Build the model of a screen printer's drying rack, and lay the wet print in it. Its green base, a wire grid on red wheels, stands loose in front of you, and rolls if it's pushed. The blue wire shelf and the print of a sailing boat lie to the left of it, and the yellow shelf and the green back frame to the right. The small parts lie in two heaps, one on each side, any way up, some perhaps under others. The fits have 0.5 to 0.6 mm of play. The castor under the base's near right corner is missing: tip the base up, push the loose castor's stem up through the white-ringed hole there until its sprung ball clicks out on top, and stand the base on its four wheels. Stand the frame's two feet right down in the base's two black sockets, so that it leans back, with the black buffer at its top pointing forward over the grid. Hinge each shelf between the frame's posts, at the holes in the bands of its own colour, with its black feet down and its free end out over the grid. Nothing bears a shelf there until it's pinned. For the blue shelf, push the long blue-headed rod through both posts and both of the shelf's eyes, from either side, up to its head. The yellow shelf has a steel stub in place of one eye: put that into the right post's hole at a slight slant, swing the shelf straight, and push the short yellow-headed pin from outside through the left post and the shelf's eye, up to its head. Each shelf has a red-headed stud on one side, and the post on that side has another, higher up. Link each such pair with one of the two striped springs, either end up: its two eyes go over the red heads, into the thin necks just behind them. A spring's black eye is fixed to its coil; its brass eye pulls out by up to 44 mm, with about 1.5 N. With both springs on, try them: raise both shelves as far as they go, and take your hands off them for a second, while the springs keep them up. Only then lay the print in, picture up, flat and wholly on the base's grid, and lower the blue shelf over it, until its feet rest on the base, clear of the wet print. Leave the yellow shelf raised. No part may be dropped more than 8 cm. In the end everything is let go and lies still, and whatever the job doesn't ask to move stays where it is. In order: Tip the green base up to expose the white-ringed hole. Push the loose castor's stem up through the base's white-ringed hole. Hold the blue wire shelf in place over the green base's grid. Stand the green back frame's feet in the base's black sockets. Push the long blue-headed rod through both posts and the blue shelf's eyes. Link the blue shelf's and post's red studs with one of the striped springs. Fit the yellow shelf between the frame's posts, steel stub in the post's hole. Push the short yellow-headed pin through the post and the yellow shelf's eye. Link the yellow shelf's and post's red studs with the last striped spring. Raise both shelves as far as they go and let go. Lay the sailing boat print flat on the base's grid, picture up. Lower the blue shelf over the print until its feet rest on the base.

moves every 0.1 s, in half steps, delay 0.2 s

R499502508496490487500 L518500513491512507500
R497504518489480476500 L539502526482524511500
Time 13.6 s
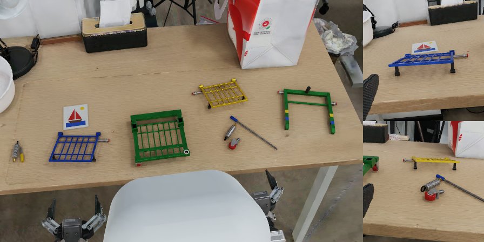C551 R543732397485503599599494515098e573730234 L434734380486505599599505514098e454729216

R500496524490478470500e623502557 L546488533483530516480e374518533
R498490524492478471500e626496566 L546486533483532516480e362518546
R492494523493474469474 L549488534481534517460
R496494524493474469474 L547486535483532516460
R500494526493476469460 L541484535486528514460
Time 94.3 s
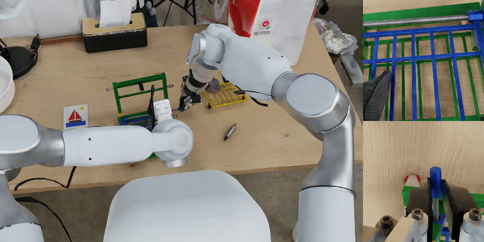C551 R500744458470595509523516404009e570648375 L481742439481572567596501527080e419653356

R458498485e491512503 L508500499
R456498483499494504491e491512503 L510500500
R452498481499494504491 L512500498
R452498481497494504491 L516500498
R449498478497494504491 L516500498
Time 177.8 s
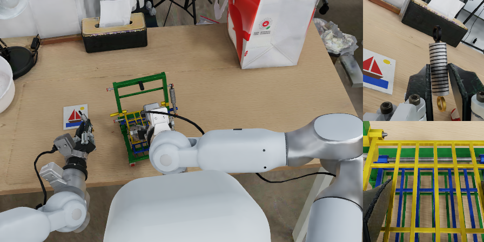C551 R476735438476561576596501529071e584673373 L431733438499509600584446506015e374683310

L512494504509496495490
L509494505509496495490e512552486
L510498503507498495490
L508496503507498495490
L509490505509498495490e514540490
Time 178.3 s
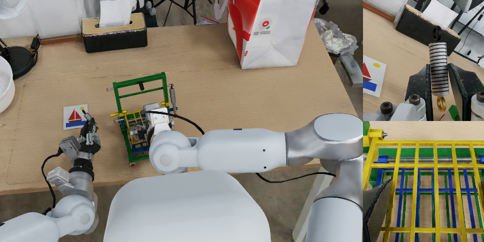C551 R476735438476561576596501529071e584673373 L435732439498502600583444503015e376694307

L509492505509498495490
L508498503507498495490
L510494503507498497490
L509492505507498497490
L507492505509496495490e520544487
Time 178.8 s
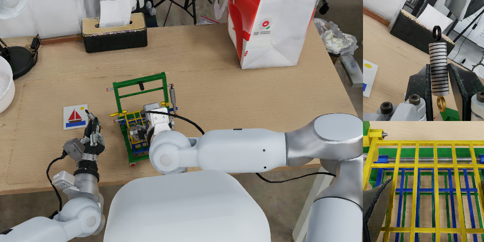C551 R476735438476561576596501529071e584673373 L437732439497496600581441501015e379703305

L507492505509496495490e522546485
L510498503507498495490
L510494503507498495490
L509492505507498497490e524538487
L511494506507498497490e526542486
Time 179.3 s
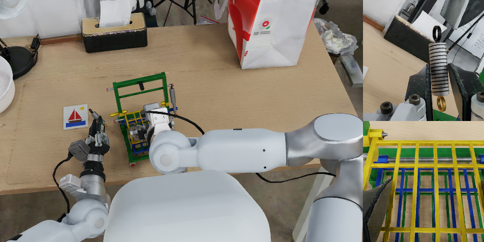C551 R476735438476561576596501529071e584673373 L440731440495491599579439498015e383712303

L504496503505498497490
L506496503
L509492507e522532487
L513494508e531542484
L509498505503498496490
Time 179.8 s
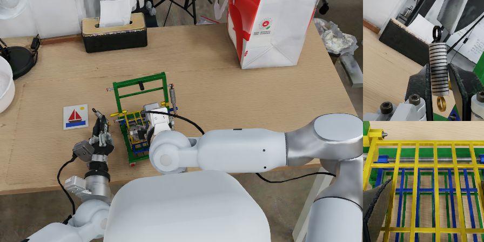C551 R476735438476561576596501529071e584673373 L442731440494488599578438497015e387718301

L504498503
L499492504e509510497
L495492503e507508497
L498494502
L498494502
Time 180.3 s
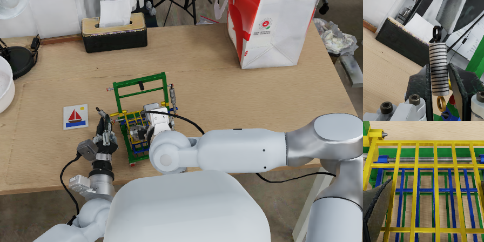C551 R476735438476561576596501529071e584673373 L445730441494487599578438496015e391724299

L497494504
L497494504
L498494502
L498496502
hold
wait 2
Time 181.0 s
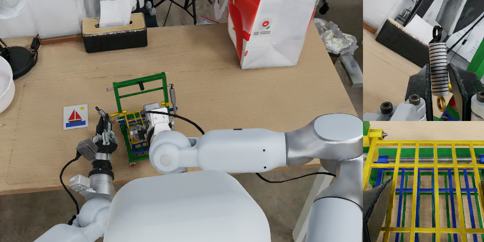C551 R476735438476561576596501529071e584673373 L445730441494487599578437496015e392724298

hold
L500498498
hold
Le519526479
Le527534472
L499506494500496498490
L501506494
L503504494
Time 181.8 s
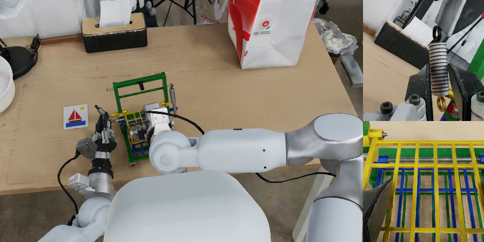C551 R476735438476561576596501529071e584673373 L444729441494486599578438496015e395728295

Le526530474
Le533536469
L497504493
L497504493
L499500496
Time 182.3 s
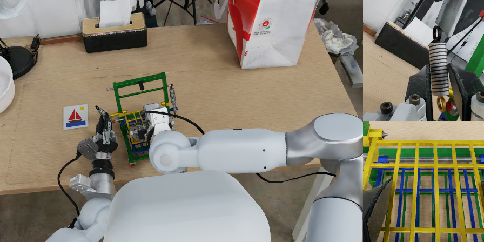C551 R476735438476561576596501529071e584673373 L445729441493486599578437496015e398732292

Le525524480
Le525524480
L496502497
hold
hold
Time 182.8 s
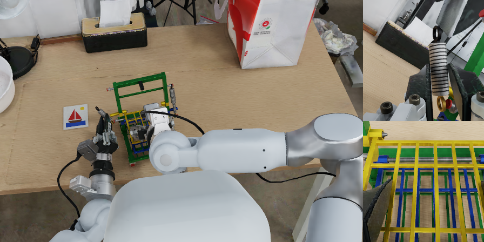C551 R476735438476561576596501529071e584673373 L445729440493486599578437497015e400734291

hold
hold
hold
hold
hold
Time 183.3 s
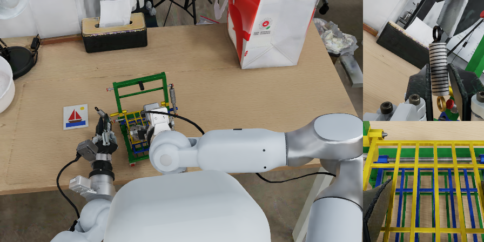C551 R476735438476561576596501529071e584673373 L445729440493486599578437497015e401735290

L504502501500498498490
L508502503
L510504503
L508504503e526518492
L505496505e526518490
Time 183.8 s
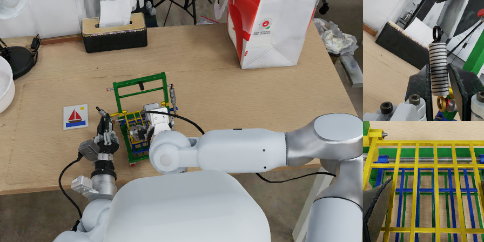C551 R476735438476561576596501529071e584673373 L446729440492486599577437497015e403736290

L503496505
L501492504
L501490504
L499488508499502504490
L496486512499504508490e500500500
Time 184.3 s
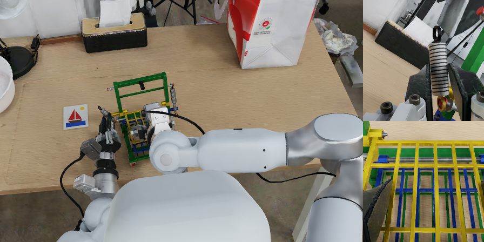C551 R476735438477561576596500529071e584673373 L447729441492486599577437498015e406738289

R496500497 L497484508499506510490e492496497
R495500495 L494486501497504510490
R495500495 L496488499496504514490
R496500497 L496482499498504514490
L497480506497508518490
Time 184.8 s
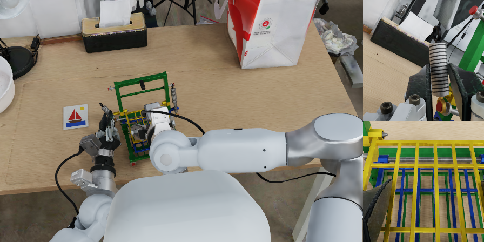C551 R476735438477561576596500529071e585673373 L448727442497489599582443496015e404737289

L500476512494512523490
L502468516494514529490
L501464518493514531490
L500458514504512529490
L499450510512510526490
